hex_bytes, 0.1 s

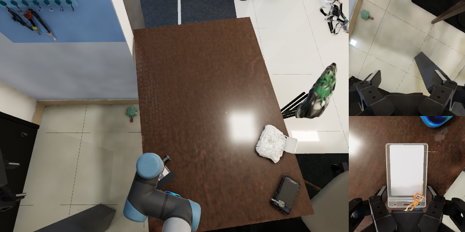R -77 830 23, 0 100 0, -79 0 -61, 63. L -452 538 -22, 0 100 -2, 47 -2 -88, 85. Camera 846, 0 95 31, 100 0 0

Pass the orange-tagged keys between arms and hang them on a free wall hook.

8018027A9800800800BAF83681180A804848801004
